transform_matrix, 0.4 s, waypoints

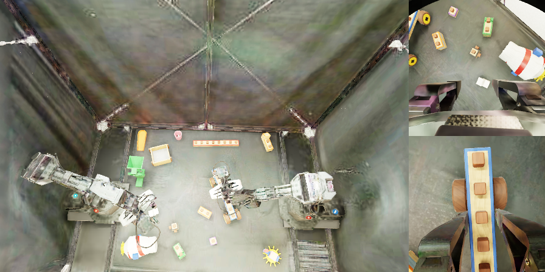R 94 -77 68, 49 18 -85, 37 -93 2, 31. L -74 223 228, -9 -29 -95, -69 71 -15, 51. Camera -219 11 1244, 44 0 -90, 3 -100 2
right matrix: 0.788 0.369 0.493 0.094 0.323 -0.929 0.179 -0.077 0.524 0.018 -0.851 0.068; gripper: 0.031
left matrix: -0.715 -0.692 -0.093 -0.074 -0.646 0.706 -0.289 0.223 0.266 -0.147 -0.953 0.228; gripper: 0.051

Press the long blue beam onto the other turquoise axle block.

right matrix: 0.797 0.371 0.476 0.094 0.325 -0.929 0.180 -0.077 0.509 0.011 -0.861 0.064; gripper: 0.000
left matrix: -0.716 -0.692 -0.092 -0.074 -0.646 0.706 -0.290 0.223 0.266 -0.148 -0.953 0.228; gripper: 0.052
